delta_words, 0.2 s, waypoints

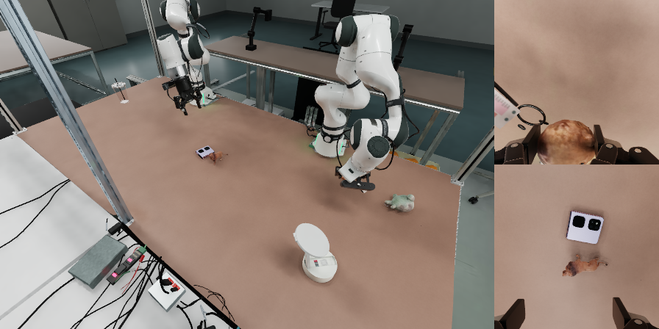R -272 609 1090, 24 95 -19, 62 0 78, 89. L 451 771 785, 9 86 50, -98 -1 18, 57. Camera 892, 0 66 75, 100 0 0

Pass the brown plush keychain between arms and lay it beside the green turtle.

R up 1 tipaway 0 open 1 L right 37 down 9 near 17 cw 5 close 40
